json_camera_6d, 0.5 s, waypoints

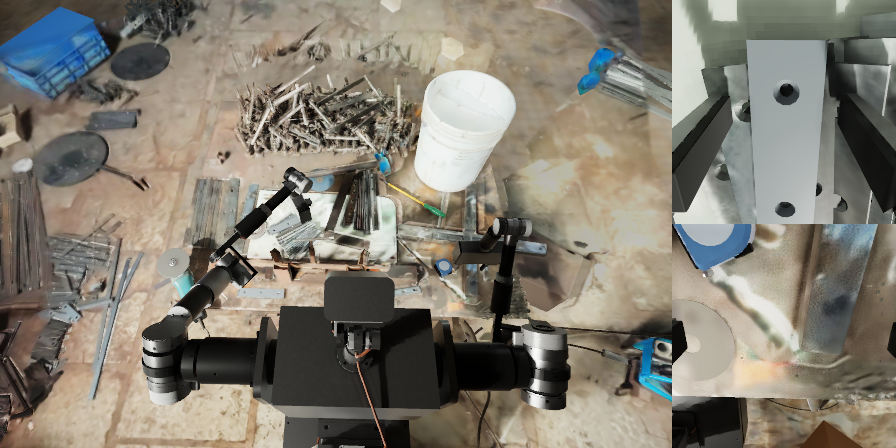R 462 152 1338, 1 50 87, 100 0 -1, 82. L -141 -30 1550, 4 47 88, 46 78 -43, 44. Camera 1364, -1 -51 -86
{"right": {"position": [0.462, 0.152, 1.338], "rotation": [0.010, -0.866, 0.500, 1.000, 0.004, -0.013], "gripper": 0.082}, "left": {"position": [-0.141, -0.030, 1.550], "rotation": [0.886, -0.425, 0.184, 0.462, 0.776, -0.429], "gripper": 0.044}}

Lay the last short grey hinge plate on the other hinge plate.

{"right": {"position": [0.461, 0.152, 1.338], "rotation": [0.010, -0.866, 0.500, 1.000, 0.004, -0.012], "gripper": 0.082}, "left": {"position": [-0.138, -0.028, 1.553], "rotation": [0.891, -0.419, 0.178, 0.453, 0.780, -0.432], "gripper": 0.000}}
